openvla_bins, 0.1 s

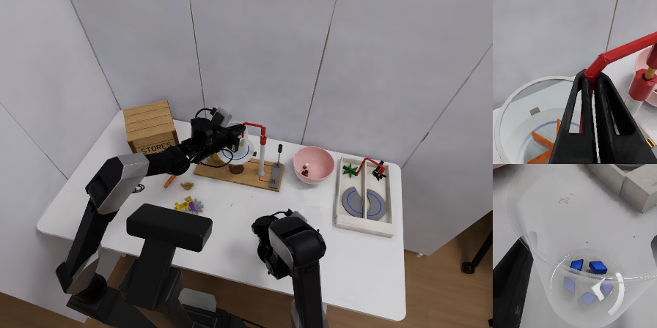R 191 189 980, 72 -33 61, 66 60 -45, 73. L -15 -115 969, 69 -45 57, 72 56 -41, 7. Camera 965, 0 -59 -81

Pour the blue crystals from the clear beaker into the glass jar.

128 128 128 129 128 128 84 128 128 128 128 128 128 0
